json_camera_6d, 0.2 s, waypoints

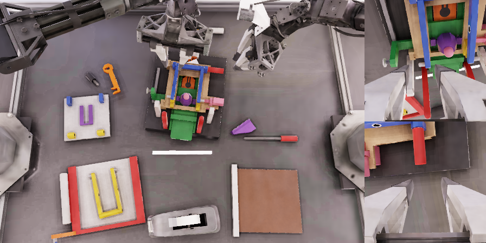R 142 -146 792, -57 36 73, 18 -82 55, 29. L -20 -131 731, -4 54 84, 97 21 -8, 25. Camera 798, 1 -30 -96
{"right": {"position": [0.142, -0.146, 0.792], "rotation": [-0.798, -0.448, -0.402, 0.182, -0.816, 0.548], "gripper": 0.029}, "left": {"position": [-0.020, -0.131, 0.731], "rotation": [0.224, -0.815, 0.534, 0.974, 0.212, -0.084], "gripper": 0.025}}

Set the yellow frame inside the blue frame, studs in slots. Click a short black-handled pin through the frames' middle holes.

{"right": {"position": [0.169, -0.143, 0.798], "rotation": [-0.742, -0.498, -0.449, 0.267, -0.834, 0.483], "gripper": 0.029}, "left": {"position": [-0.033, -0.107, 0.699], "rotation": [0.307, -0.807, 0.504, 0.950, 0.289, -0.116], "gripper": 0.025}}
